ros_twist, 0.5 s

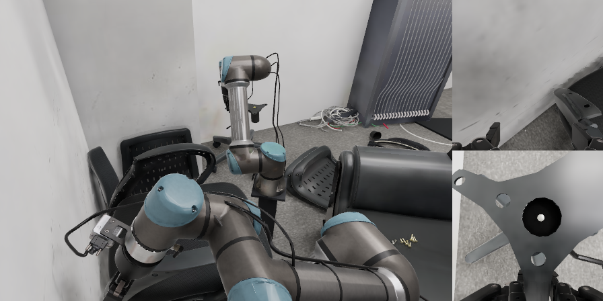R 329 -1078 398, -10 5 -99, -57 82 10, 31. L 256 387 746, 48 1 -88, -1 -100 -2, 88. Camera -29 683 1322, 17 -80 -57, -98 -21 0

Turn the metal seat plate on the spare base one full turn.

right_twist: {linear: {x: 0.011, y: -0.055, z: -0.004}, angular: {x: -0.08, y: 0.04, z: -0.74}}
right_gripper: {position: 0.000}
left_twist: {linear: {x: 0.000, y: 0.000, z: 0.000}, angular: {x: 0.00, y: 0.00, z: 0.00}}
left_gripper: {position: 0.088}
